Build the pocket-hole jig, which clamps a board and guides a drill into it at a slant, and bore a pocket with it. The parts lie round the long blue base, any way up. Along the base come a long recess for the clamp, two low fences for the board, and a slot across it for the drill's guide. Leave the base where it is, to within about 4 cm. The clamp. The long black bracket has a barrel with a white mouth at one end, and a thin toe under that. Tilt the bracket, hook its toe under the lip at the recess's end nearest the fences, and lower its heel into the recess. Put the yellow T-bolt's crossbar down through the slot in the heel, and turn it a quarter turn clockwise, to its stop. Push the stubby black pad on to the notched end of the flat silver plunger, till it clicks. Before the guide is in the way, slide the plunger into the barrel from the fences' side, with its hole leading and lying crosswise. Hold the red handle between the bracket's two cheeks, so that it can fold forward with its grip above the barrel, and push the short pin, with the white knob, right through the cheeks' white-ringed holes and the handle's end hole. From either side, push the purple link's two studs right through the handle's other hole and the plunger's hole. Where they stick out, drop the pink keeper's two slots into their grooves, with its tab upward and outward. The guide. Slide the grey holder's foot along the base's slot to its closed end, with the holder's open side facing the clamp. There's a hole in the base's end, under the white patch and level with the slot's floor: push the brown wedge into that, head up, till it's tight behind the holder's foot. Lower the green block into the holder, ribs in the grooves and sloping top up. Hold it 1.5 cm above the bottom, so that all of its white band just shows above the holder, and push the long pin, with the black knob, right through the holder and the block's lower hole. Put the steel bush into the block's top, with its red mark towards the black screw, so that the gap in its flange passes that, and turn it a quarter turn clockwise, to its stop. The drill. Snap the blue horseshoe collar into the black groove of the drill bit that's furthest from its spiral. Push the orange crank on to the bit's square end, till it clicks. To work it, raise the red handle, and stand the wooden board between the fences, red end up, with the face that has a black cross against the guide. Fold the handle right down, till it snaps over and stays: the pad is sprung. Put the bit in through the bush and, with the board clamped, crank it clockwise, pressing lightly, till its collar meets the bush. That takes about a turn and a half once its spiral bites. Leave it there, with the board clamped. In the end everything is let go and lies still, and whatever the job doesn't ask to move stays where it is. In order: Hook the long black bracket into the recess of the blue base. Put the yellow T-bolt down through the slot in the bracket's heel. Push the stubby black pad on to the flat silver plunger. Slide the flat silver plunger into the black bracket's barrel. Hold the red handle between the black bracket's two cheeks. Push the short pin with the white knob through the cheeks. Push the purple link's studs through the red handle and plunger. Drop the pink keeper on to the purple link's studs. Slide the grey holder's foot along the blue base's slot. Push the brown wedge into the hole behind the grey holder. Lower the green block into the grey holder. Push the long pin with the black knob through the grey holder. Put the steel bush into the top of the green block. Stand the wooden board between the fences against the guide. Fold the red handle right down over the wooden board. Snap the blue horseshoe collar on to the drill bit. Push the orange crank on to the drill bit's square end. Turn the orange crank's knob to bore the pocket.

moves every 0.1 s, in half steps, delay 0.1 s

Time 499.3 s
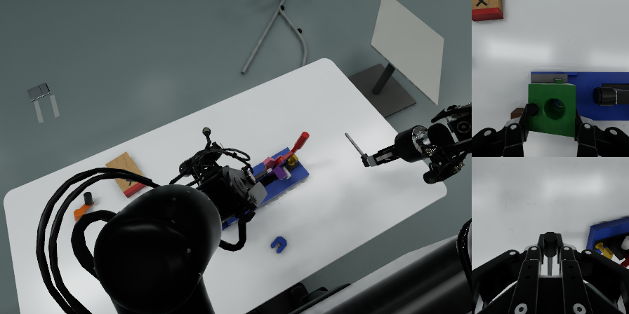C564 R584690340465593513586526544018e649591309 L483683311484596525584500554049e481568264

R452498455496494511490
R443498443495492513490
R466500463495496509490
R466500463493496508490
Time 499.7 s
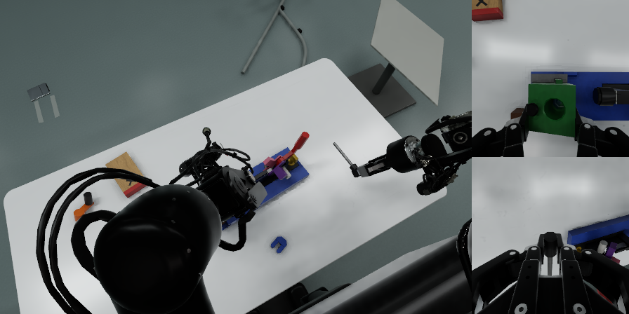C564 R576689332458590509582534546018e648592311 L483683311484596525584500554049e481568264

R452498455494496510490
R444498446495494513490
R466500463495496509490
R464500462495496509490
